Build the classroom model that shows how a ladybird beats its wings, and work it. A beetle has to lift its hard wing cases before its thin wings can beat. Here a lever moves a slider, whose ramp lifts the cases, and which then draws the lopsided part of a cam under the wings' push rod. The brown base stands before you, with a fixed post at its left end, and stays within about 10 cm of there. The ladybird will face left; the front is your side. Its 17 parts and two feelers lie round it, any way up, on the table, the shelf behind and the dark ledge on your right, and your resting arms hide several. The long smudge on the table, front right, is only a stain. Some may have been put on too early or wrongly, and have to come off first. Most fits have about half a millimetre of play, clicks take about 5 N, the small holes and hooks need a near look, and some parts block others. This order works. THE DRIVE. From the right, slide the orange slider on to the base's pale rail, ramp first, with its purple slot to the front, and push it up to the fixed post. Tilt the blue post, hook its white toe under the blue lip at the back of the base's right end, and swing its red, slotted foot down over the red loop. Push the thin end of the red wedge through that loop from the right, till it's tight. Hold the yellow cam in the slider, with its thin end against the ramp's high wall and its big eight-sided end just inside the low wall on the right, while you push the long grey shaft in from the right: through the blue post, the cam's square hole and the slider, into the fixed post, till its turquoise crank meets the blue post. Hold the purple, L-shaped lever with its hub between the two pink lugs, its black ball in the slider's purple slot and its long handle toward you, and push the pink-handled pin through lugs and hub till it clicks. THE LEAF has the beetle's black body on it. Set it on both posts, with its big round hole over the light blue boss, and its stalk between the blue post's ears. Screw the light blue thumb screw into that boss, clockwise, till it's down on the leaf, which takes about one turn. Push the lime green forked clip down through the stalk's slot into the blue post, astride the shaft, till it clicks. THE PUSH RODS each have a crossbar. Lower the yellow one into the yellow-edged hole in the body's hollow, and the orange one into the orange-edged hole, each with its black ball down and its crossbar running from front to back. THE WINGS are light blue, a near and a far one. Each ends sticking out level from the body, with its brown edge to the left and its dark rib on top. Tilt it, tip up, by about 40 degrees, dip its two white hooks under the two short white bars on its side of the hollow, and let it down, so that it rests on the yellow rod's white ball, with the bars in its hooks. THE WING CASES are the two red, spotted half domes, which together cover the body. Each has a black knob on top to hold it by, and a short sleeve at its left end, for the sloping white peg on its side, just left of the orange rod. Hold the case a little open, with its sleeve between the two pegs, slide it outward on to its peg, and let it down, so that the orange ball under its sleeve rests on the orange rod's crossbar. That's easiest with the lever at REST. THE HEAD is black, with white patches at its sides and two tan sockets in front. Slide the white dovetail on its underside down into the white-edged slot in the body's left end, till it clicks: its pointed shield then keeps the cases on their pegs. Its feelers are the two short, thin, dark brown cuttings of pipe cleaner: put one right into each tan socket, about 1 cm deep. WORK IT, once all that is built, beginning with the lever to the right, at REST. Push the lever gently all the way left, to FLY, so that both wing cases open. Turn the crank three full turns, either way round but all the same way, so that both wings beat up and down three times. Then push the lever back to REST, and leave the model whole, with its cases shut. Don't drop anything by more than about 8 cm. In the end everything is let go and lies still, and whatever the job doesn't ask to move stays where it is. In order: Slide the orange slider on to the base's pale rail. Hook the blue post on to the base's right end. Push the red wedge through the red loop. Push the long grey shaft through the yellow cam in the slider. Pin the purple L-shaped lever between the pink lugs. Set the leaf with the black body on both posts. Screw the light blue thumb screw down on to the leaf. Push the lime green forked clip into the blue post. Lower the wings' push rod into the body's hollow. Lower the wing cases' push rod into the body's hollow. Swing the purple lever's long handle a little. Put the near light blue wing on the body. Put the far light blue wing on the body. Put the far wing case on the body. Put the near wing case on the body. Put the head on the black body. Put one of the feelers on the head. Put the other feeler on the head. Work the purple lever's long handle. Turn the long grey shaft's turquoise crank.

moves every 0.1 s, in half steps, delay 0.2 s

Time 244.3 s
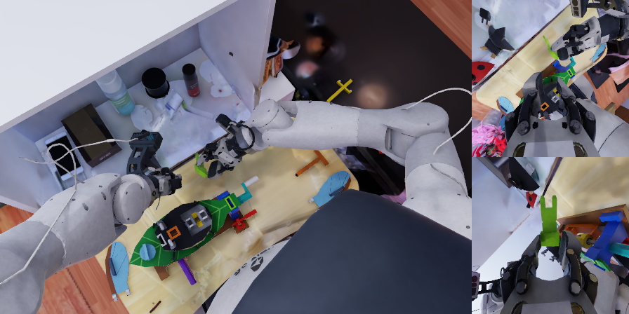C573 R473755322426562474567562459036e590686321 L461730310531586541594467498023e427611242

R477480492479528498490 L507524507492464490500
R476476493481528499490 L507528507492464490500
R483480493490516501490 L507520504497480493500
R492490494 L505518503499494497500
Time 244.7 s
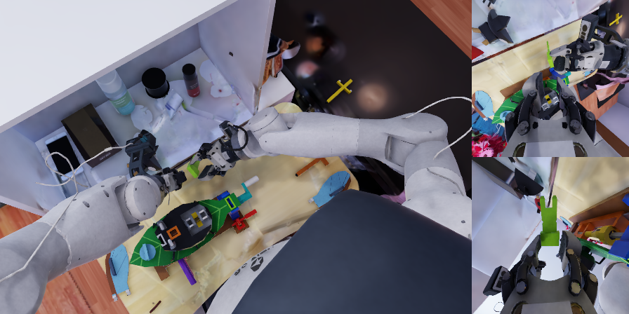C573 R468752321422560482556553436036e591690318 L463734313525586545589461525023e426615243

R497496498 L503518507500496500500
R497498498 L504520508
R497498498 L506518506498498499500
R497498498 L502516504
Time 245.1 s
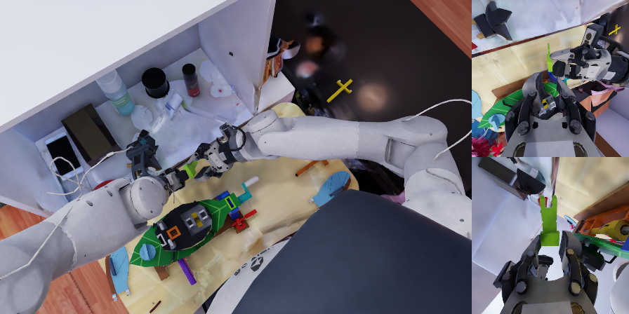C573 R467751321422560484553551432036e591691317 L463738314524585546586459531023e425619244

L502516504498498499500
L504516505
L504512505500498500500
L503508502
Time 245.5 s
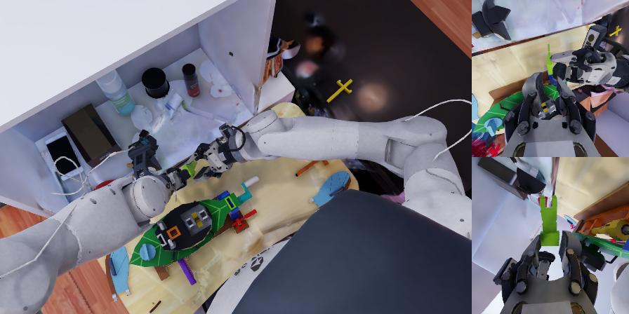C573 R466751320421560484553551432036e591692317 L464740315524585546585459532023e425622245

L501504498
hold
hold
hold
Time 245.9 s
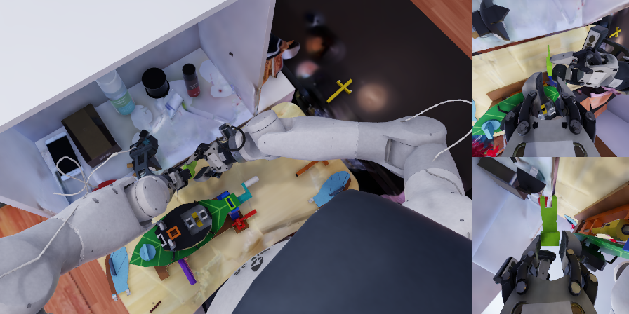C573 R466751320421560484553551432036e591692317 L464741316524585547585458533023e426623246

L504518508497498501500
L507530514494496501500
L508524510
L505518511
L505520511
L505520511500498500500
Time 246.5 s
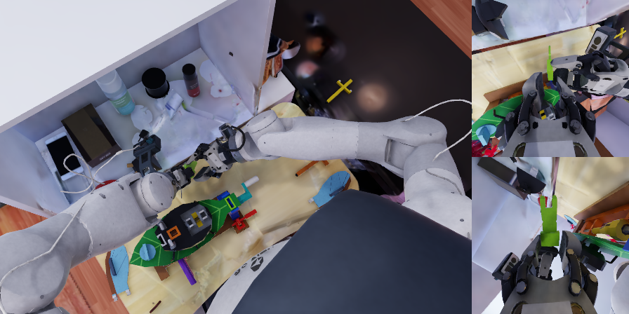C573 R466751320421560484553551432036e591692317 L465745318522586545584460535023e427627248

L504516508
L504512508
L504512508
L503512507
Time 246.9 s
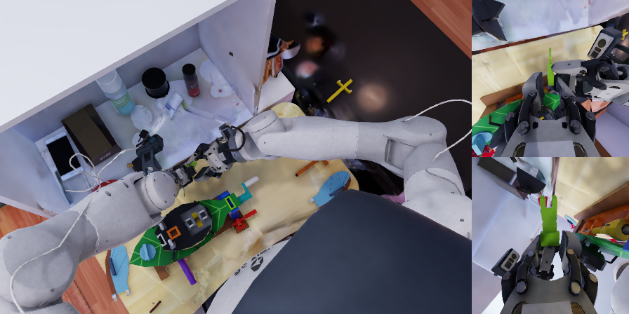C573 R466751320421560484553551432036e591692317 L466749319522586545584460536023e429630250

L503512507
L504508505
L503504502
hold
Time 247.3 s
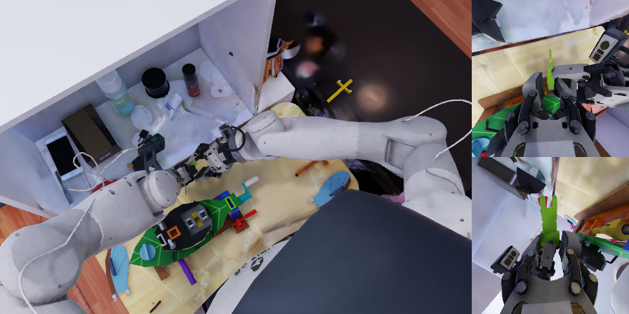C573 R466751320421560484553551432036e591692317 L466751320522587545584460536023e429632251

L500500500500500500476
L500500500500500500476
L502500501500500500487
L500500500500500500489
